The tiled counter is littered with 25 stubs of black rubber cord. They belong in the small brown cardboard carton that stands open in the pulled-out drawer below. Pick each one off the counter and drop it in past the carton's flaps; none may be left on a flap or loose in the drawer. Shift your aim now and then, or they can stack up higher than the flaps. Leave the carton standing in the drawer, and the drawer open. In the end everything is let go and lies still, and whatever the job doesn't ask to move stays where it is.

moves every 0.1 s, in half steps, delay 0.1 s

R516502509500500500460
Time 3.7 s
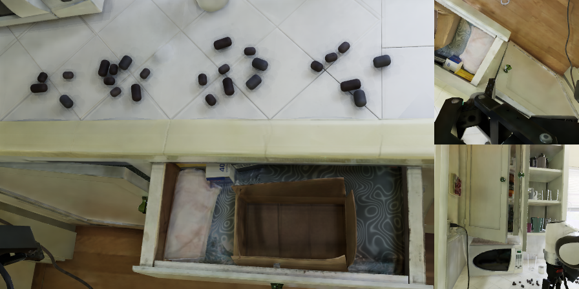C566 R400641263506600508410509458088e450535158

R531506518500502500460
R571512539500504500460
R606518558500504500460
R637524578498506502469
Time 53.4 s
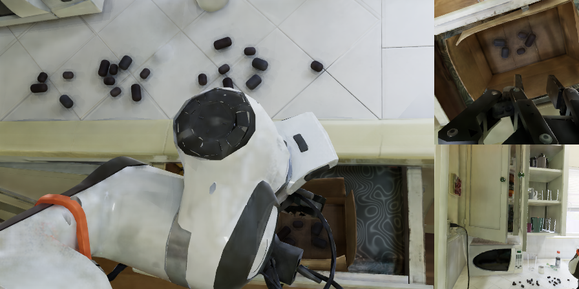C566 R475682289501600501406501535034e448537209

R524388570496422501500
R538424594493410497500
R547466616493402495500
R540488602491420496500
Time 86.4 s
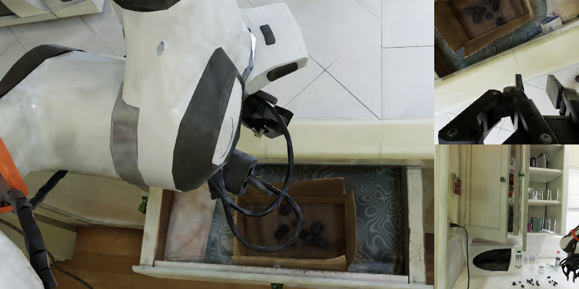C566 R468657312497600505417495556033e447536206

R452534694487608497500
R456540676489590496500
R460544659491574496500
R471556624491554496500
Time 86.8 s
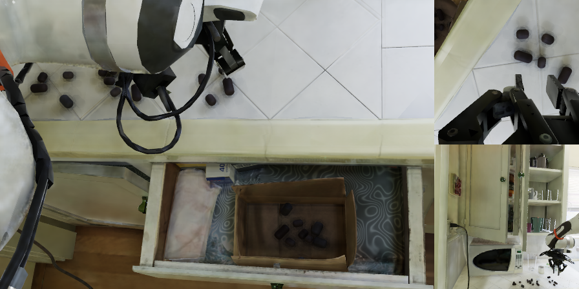C566 R460659336498600503454496589033e441546226

R477566596491540496500
R485570561491526496500
R490568537493516495500
R494558518493510497500
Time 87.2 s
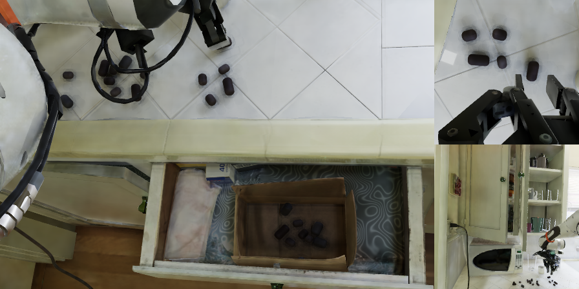C566 R457666349499600502471498596033e437556237

R495548507496508499500
R495538505498508498500
R497532505500508498500
R497526505500506498500
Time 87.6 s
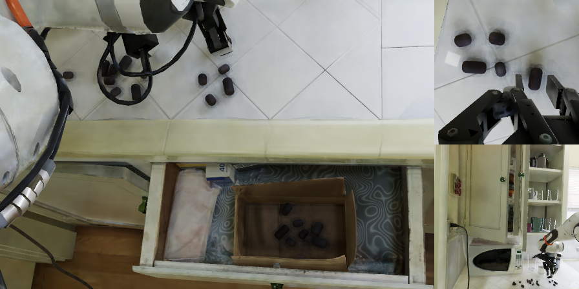C566 R457672349499600500472500596033e437559240

R495524505500506498500
R495522505500506498500
R495520505500506498500
R495520505500506498500
R495520505500506498500
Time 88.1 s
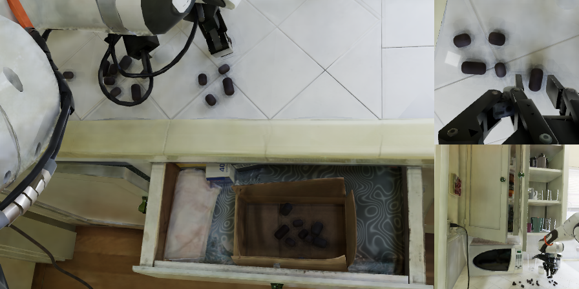C566 R457672349499600500472500596033e437559241

R497520505
R499514504
R499508504
R499500504
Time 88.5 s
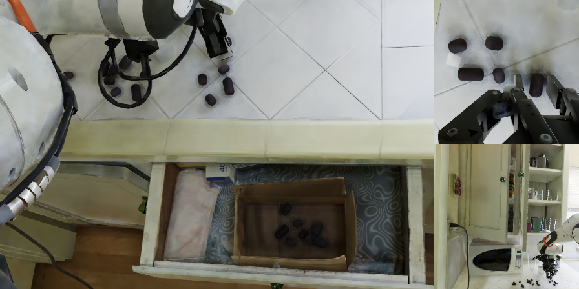C566 R456675349500600500475500597033e436560241

R499496504
R501496504
R501498504
hold
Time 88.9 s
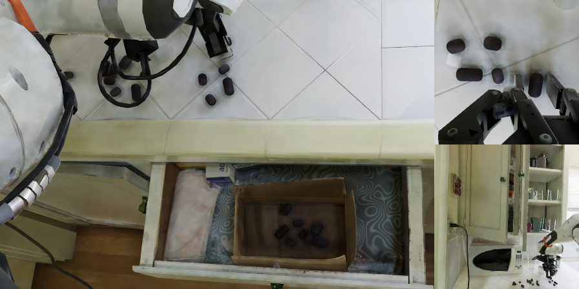C566 R456675349500600500475500597033e436560242

hold
hold
hold
hold
R502498498498500500467
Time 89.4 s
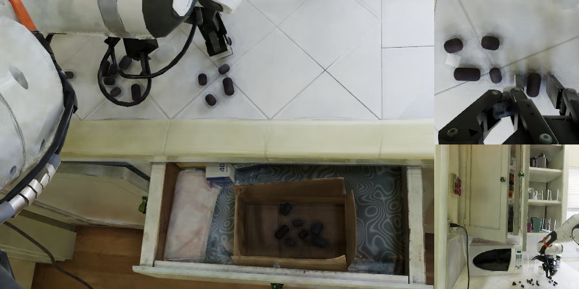C566 R456675350500600500475500597033e436560242

R502498498498500500467
R502498498498500500471
R501498496498500500481
R501482496498500500486
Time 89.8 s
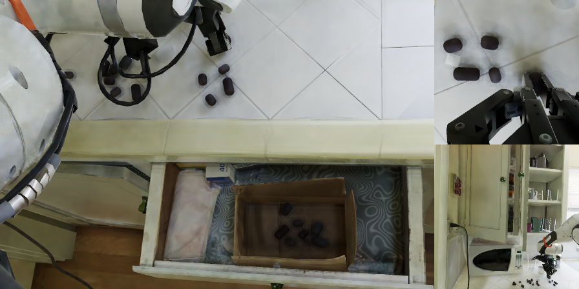C566 R456675350500600500475500597015e436560242

R501468496498500500486
R506440480500496500486
R508416463500494500490
R520418407500480500490
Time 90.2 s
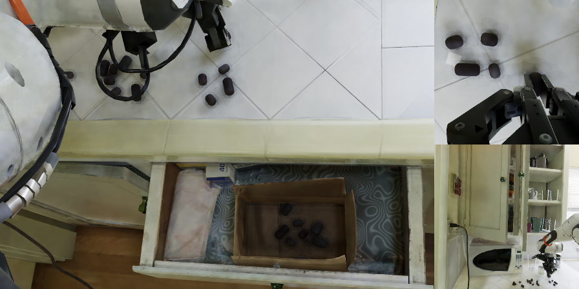C566 R457672350500600500475500597015e437559240

R530428354498468500490
R537454303498452500490
R539476278500442502490
R535492268503432503490
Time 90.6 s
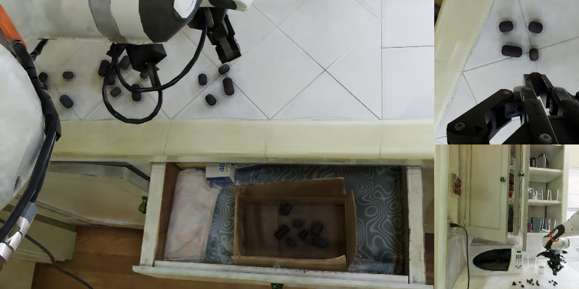C566 R464663336502600498463503593015e440549230

R530500263505428505490
R525528275505426505490
R521554288508426506490
R512600327508432506490
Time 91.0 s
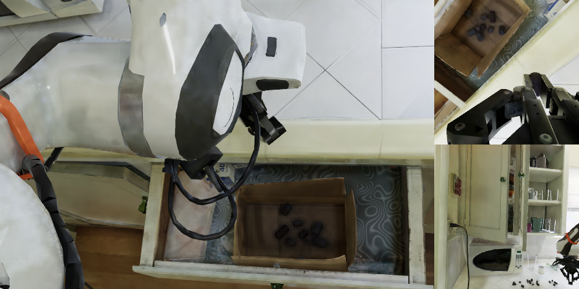C566 R472665306502600496436504577015e446538211

R505638361507436505490
R498652410507452503490
R494654446506464501490
R497628476504478499490
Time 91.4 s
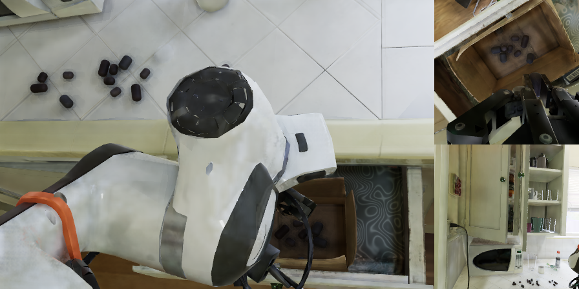C566 R474682286499600498418500558015e448537207

R500602492503484497490
R504562499503488497490
R505530503503492497490
R506508507506492499490
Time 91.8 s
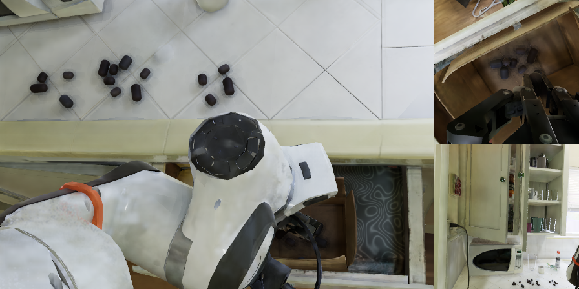C566 R473698284499600497415501553015e445542220

R501498506506494499490
R501496504506494501490
R500496500506494499490
R500498498504494499490
